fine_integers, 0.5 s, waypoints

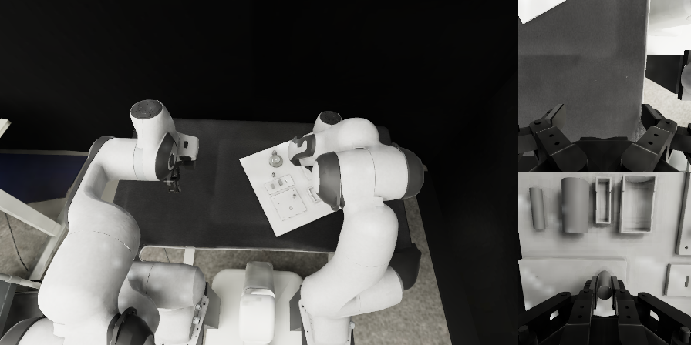R 523 -235 62, 0 0 -100, -43 90 -1, 15. L 329 243 318, 1 0 -100, -100 0 -1, 85. Camera -122 -15 1177, 48 1 -88, 3 -100 1
52307,-23467,6236,-6996,30617,-84,1496,32894,24269,31797,-22127,22196,-160,8494

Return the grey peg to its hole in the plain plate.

52703,-23443,5779,-6981,30590,5,41,32894,24266,31795,-22127,22196,-160,8499
